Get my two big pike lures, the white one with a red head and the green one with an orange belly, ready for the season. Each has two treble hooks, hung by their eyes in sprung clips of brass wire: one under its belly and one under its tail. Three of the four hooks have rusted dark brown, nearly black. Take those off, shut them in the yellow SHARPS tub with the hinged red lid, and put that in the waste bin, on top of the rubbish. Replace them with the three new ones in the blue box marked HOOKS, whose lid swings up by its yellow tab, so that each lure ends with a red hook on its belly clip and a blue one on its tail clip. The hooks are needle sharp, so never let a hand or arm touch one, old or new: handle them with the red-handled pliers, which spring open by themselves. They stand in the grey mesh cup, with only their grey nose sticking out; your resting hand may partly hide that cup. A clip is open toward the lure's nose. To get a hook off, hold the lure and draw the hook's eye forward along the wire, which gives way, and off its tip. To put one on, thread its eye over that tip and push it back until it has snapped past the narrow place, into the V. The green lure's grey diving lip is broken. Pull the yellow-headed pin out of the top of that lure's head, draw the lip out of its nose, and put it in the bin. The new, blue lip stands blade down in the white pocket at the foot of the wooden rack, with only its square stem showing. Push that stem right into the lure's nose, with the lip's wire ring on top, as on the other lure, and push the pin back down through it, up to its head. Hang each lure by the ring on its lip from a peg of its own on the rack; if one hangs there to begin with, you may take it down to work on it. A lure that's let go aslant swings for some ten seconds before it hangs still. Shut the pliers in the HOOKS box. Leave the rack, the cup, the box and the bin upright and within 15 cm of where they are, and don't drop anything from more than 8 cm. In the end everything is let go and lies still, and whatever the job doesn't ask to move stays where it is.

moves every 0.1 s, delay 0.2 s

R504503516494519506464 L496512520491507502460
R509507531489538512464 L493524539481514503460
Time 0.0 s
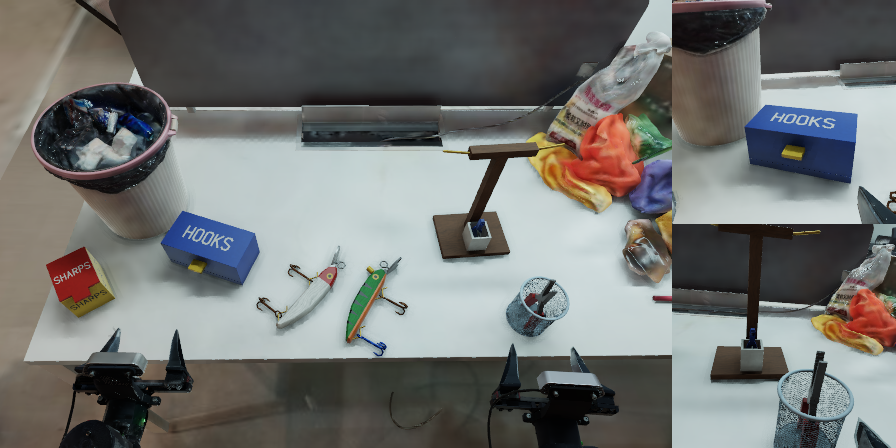C556 R579677312508503600600496492088 L423679319500503600600501500088

R518499537491553514477 L498525548483519503460
R523490536496558515495 L504519549490520504460
R518497535494557516500 L506524548493516504463
R516508531489555516500 L507526549494513503477
R516513526487554515500 L507528549495511502493
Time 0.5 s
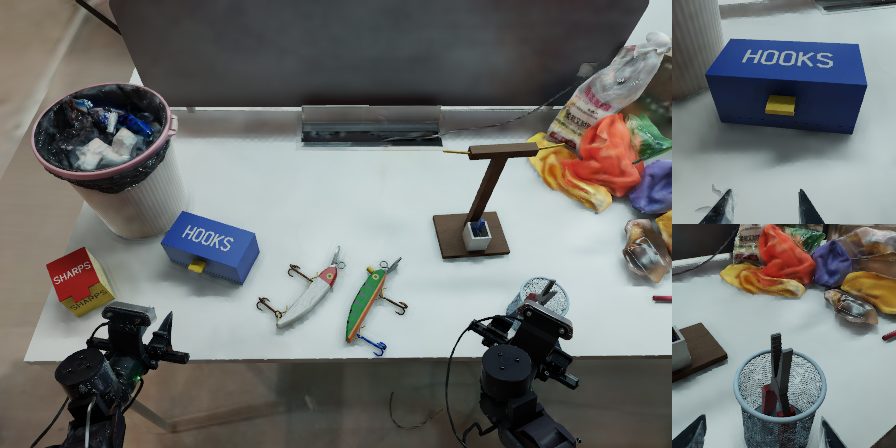C556 R583680331566531569571504430052 L421697338520537591598499479014

R518513521486554514500 L508529549495510501500
R513507505491535508500 L506516530498507501500
R508501490495516503500 L504503512501504501500
R502495490498504499500 L503496502502502501500
R501496497 L502497502
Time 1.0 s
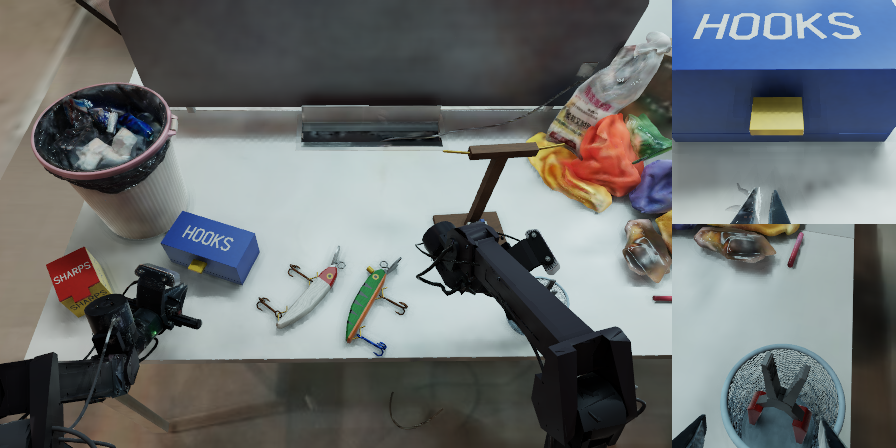C556 R588686341585552513516499401052 L424709355529545585595499469004

R501497497 L502497501
R501498497 L501497501
R501498498 L501497501
R501498499 L501498501
L501498501
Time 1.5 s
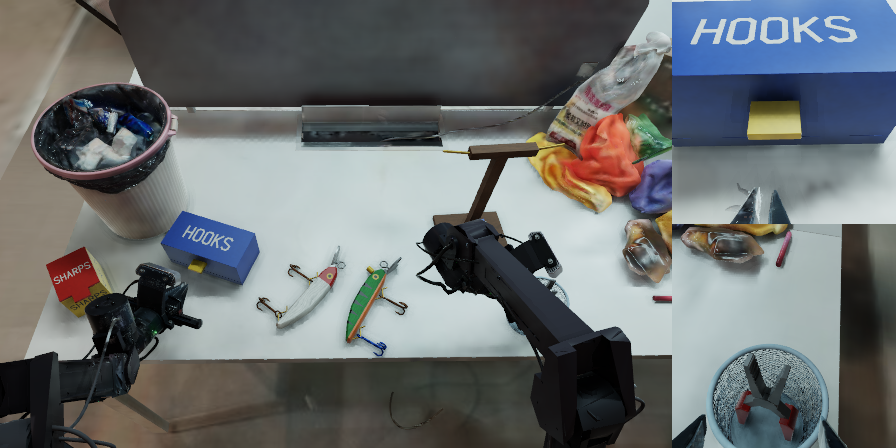C556 R588685341585552512515499401052 L424709355529545585595499468004

hold
hold
hold
hold
hold
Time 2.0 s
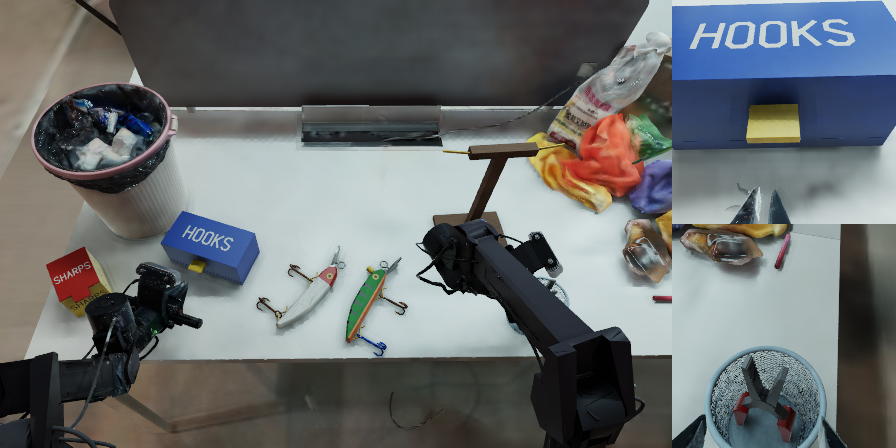C556 R588685340585551512515498401052 L424708355529544585595499468004

R507505503500506500500 L504505507
R514510505500512501500 L508510515500501500500
R518514503500513501500 L508511519
R517513499500512501500 L505509519
R514512498500509502500 L504499518
R514511498500508502500 L503492517
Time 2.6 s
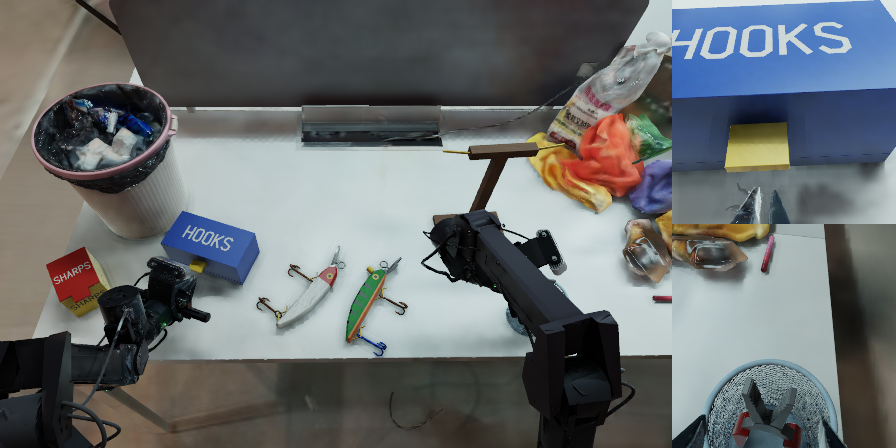C556 R594688342587550501501499400052 L428711361531544584594500465004

R508508498500505502500 L502482515
R503505498500503502500 L502473514
R499503499500502502460 L504470517
R498503499499501502460 L505474519
R498503498499501502461 L506480522
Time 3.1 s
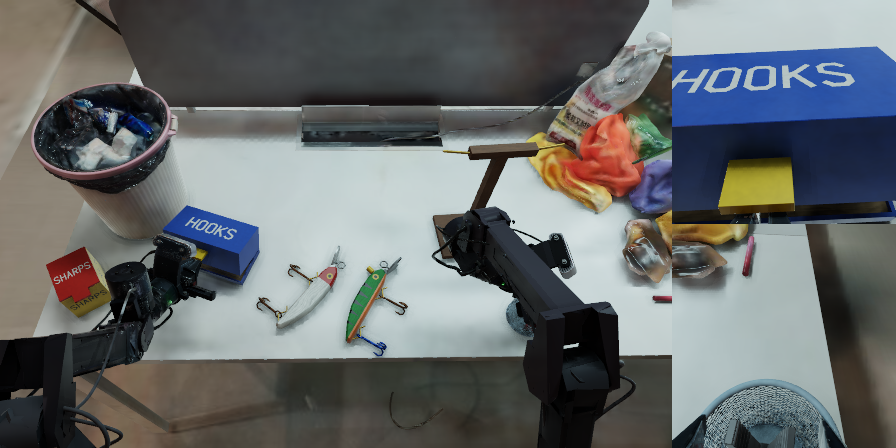C556 R598690342587550496495500400039 L431701369531543585594501465004

R498504498499501502479 L507482525
R497507497499501504488 L508486528
R497507497499501504489 L508492529
R497507497499501504489 L507499528
R497506498499501504490 L506503524
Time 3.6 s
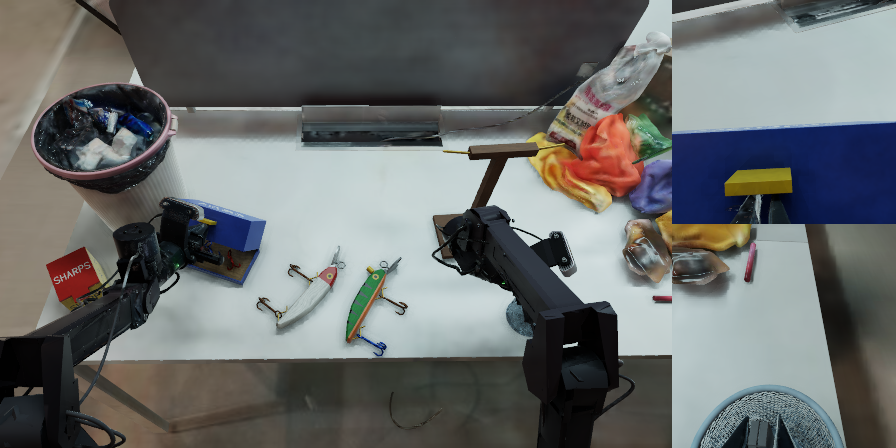C556 R598689342588548496495500400012 L435691382531543585594501465004

R497506498499501504490 L504505520
R497506498499501504490 L501505511
R497506498499501504490 L500505509
R497506498499502504490 L500507510
R497506498499502504490 L501507510
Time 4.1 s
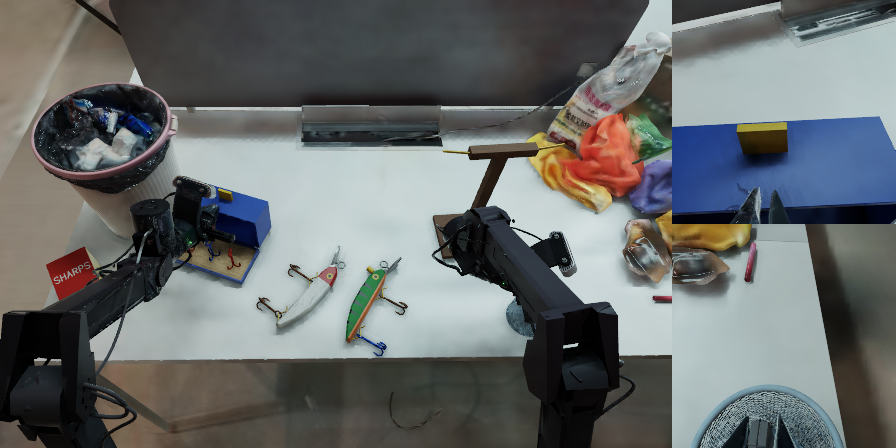C556 R598689342588548496495500400012 L438691391531543585594500465004

R497506498499501503490 L501507508
R498506498 L500505507
R498506498 L500505507
R498505498 L500506507
R498505498 L500506507
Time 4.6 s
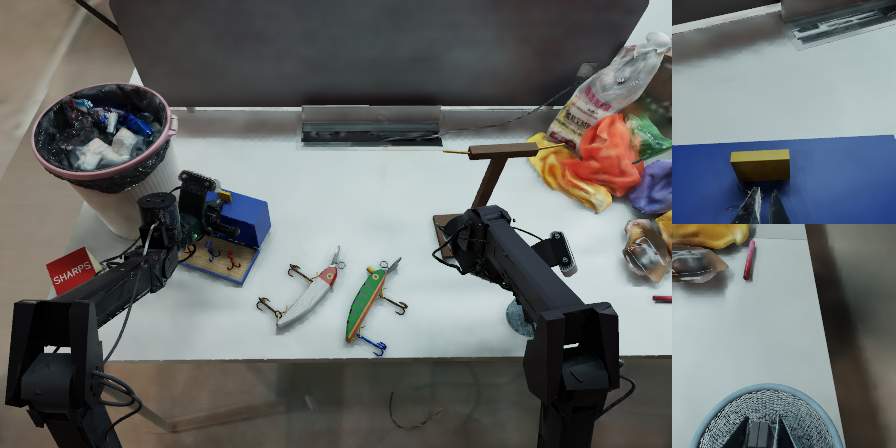C556 R598689342587549496495500400011 L440691395531543585594500465004

R498506498 L499505504
R498506499 L498504501
R498505498 L497504500
R498505498 L497504500
R498506498 L497504500
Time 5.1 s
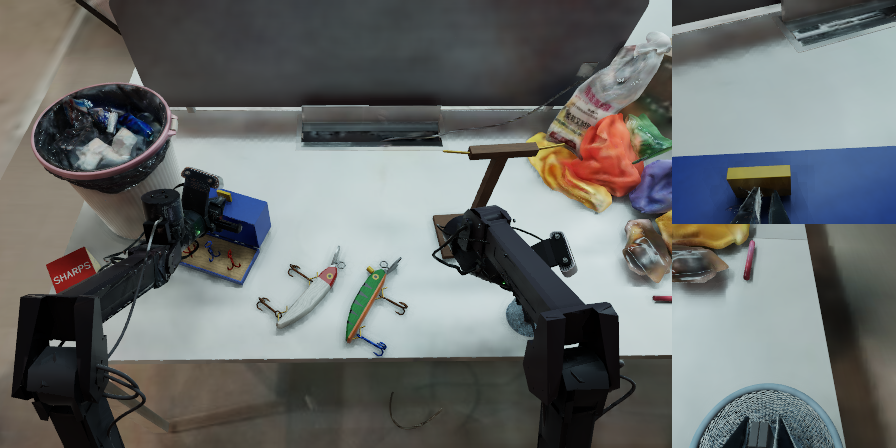C556 R598689342587549496495500400011 L440692396531544584594500466004

R498506498 L498504500
R498505498 L498504500
R498505498 L499502500
R498506498
R498506498
R498506499
R498490499499495502490 L493494484
R498474499499489502490 L487488468500499500500
R498457501499482501490 L475491457501495500500
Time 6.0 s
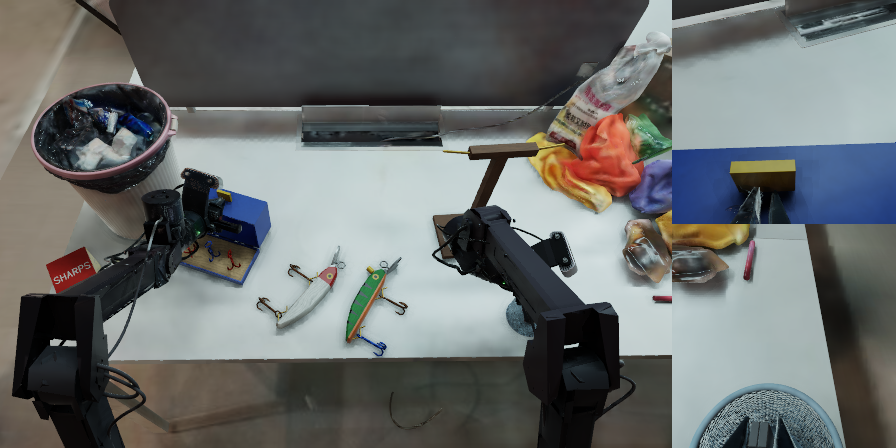C556 R598689342587550497496500400011 L440693395530546584594499467004

R503440505501477496490 L466498454502490500500
R506432506502474493490 L460508452502487500500
R506429506502473492490 L458508453502485500500
R507450505502483492490 L457506454503483500500
R506473503501494493490 L457506454503482500500
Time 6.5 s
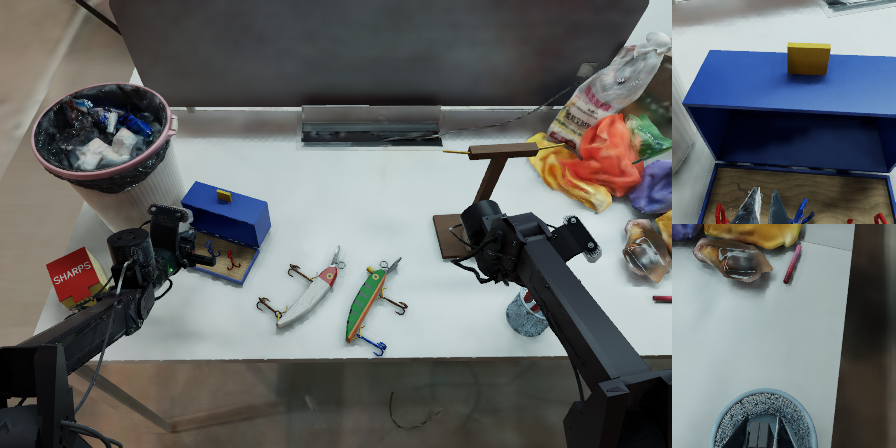C556 R595669342578557525530500405011 L424695372516546587598499482004

R507490501500500493490 L456508454502477501500
R507491500501501493490 L454509454502472501500
R508488500502502493490 L451509456502468501500
R508487500503502494490 L448509458502466500500
R507487500503502494490 L444509460502466500500
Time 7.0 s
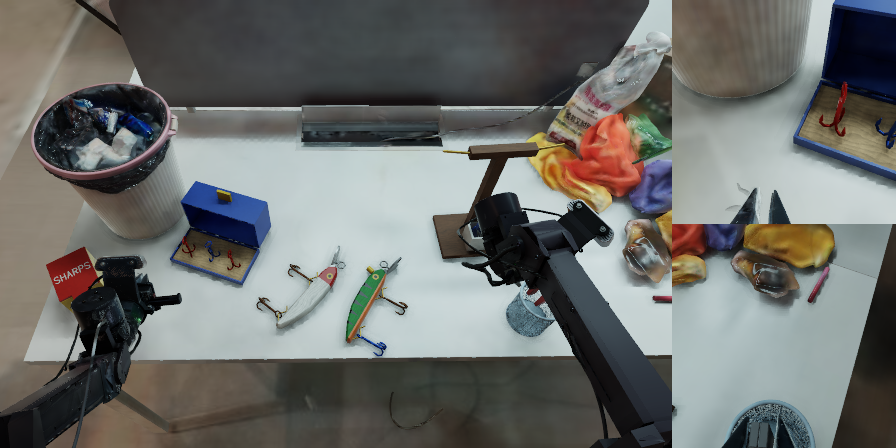C556 R595665343577557530537498407011 L402700351482545587598501520004

R506491499502502495490 L443509461502467500500
R503493500502501497490 L464505476502479500500
R502496500 L486501491501491501500
R501498500
hold
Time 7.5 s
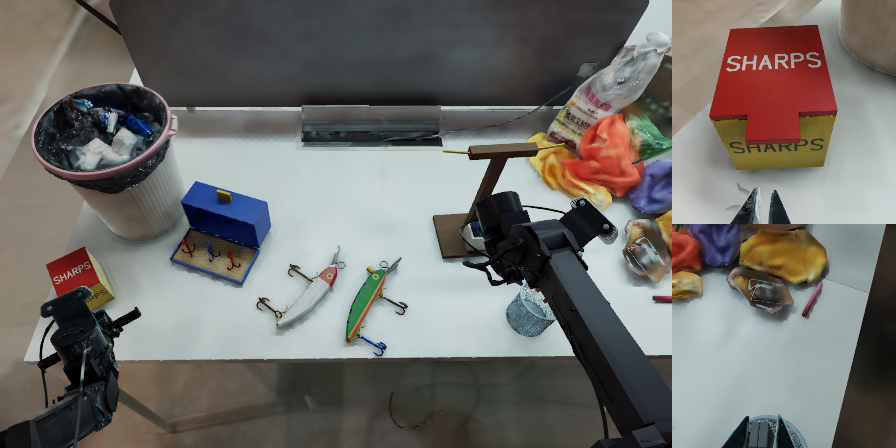C556 R597662343580552530536498407011 L382703338449544573582501557004

hold
hold
L496504507
L493509514500501500500
L491506519
